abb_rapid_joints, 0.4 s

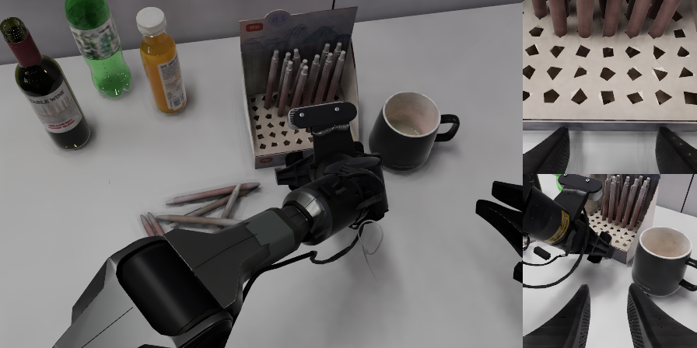R joints -41 70 -13 -96 -65 40, 244 -259 169, 74 57 -36, 61 -79 -1, 25. L joints -58 144 -114 48 50 -87, 407 -100 28, 65 1 -76, 3 -100 2, 59. Camera 13 38 697, 49 -7 -87, -13 -99 0
T_ROB_R: MoveAbsJ [-40.9,70.1,-12.7,-95.8,-65.2,40.2], vmax, fine, tool0;
T_ROB_R: g_MoveTo 25.0;
T_ROB_L: MoveAbsJ [-58.4,144.4,-113.7,47.6,50.0,-86.7], vmax, fine, tool0;
T_ROB_L: g_MoveTo 59.1;

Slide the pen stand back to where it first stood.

T_ROB_R: g_MoveTo 24.8;
T_ROB_L: MoveAbsJ [-55.4,148.1,-121.1,44.7,52.2,-80.6], vmax, fine, tool0;
T_ROB_L: g_MoveTo 60.4;
